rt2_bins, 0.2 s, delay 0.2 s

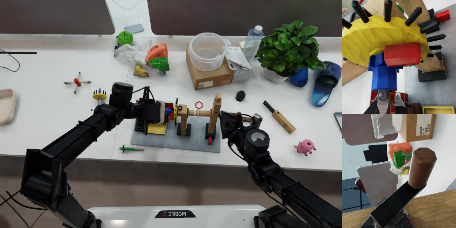R 342 -170 173, 90 37 -23, -25 2 -97, 22. L 382 36 152, 25 -80 -54, -85 9 -53, 13. Camera -20 -14 863, 48 3 -88, -2 -100 -4

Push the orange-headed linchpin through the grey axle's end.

0 128 128 128 128 128 128 132 128 128 128 128 128 128 174
